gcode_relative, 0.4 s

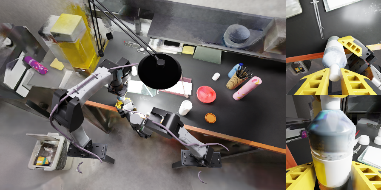R 289 152 52, 81 58 0, 58 -81 0, 46. L 293 154 142, 3 0 -100, -34 -94 -1, 15. Camera -99 -1 908, 46 3 -89, 7 -100 0

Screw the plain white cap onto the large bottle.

T1 G91 G1 X0.4 Y0.0 Z0.0 A0.1 B0.0 C0.0 S35.9
T2 G91 G1 X-0.6 Y0.3 Z-3.2 A0.4 B0.0 C-37.8 S0.0
